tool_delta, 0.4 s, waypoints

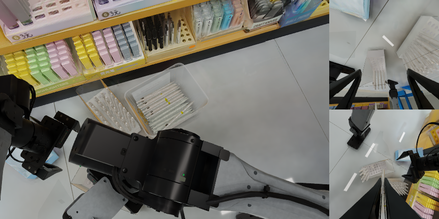R -106 495 15, -51 85 -13, -69 -32 64, 8. L -237 631 103, 29 96 -6, 45 -8 89, 98. Camera 792, 0 95 31, 100 0 0

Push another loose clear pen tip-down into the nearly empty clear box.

R507487508511502503492 L496471503508498495501
